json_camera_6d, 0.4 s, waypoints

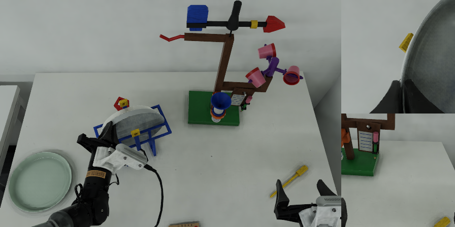R 300 171 708, 1 -65 76, 100 -1 -2, 88. L -156 37 790, 8 -80 59, 68 48 55, 2. Camera 912, 0 -50 -87
{"right": {"position": [0.300, 0.171, 0.708], "rotation": [-0.021, -0.760, -0.650, 1.000, -0.007, -0.024], "gripper": 0.088}, "left": {"position": [-0.156, 0.037, 0.790], "rotation": [0.725, -0.358, -0.589, 0.684, 0.476, 0.553], "gripper": 0.002}}

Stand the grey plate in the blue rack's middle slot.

{"right": {"position": [0.300, 0.171, 0.708], "rotation": [-0.020, -0.761, -0.649, 1.000, -0.006, -0.023], "gripper": 0.088}, "left": {"position": [-0.161, 0.045, 0.803], "rotation": [0.730, -0.357, -0.584, 0.681, 0.462, 0.568], "gripper": 0.000}}
